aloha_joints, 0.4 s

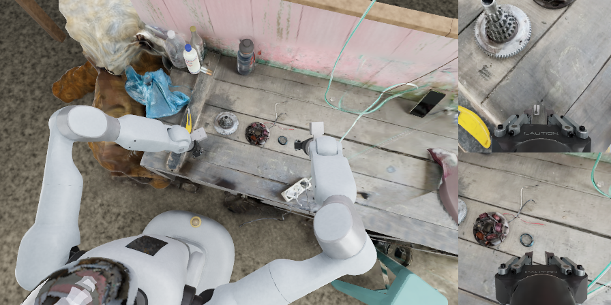R joints 56 52 -133 74 121 -25 -13, 610 -366 151, 32 11 -94, 32 -95 0, 24. L joints -36 -77 114 -85 -119 24 -11, 482 44 12, 14 -16 -98, -75 -66 0, 23. Camera 240 -172 1246, 21 7 -97, 30 -95 0
[-0.630, -1.340, 1.984, -1.478, -2.078, 0.426, -0.187, 0.23, 0.973, 0.916, -2.318, 1.283, 2.110, -0.436, -0.231, 0.23]

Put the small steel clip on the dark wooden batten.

[-0.630, -1.339, 1.984, -1.474, -2.079, 0.430, -0.192, 0.24, 0.973, 0.916, -2.318, 1.283, 2.110, -0.436, -0.231, 0.24]
